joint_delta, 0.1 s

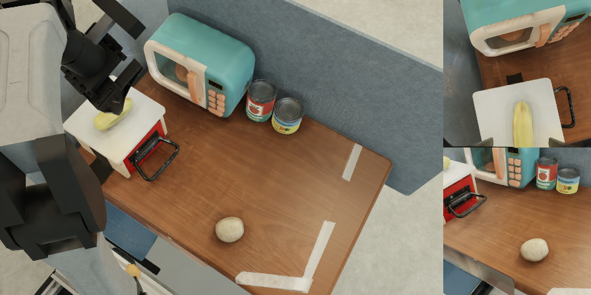R joints 45 108 106 -76 19 57, 282 251 167, 37 -10 -92, -25 -97 1, 73. Camera 67 -134 747, 38 23 -90, 53 -85 0

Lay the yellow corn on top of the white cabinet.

R500446481444495501501
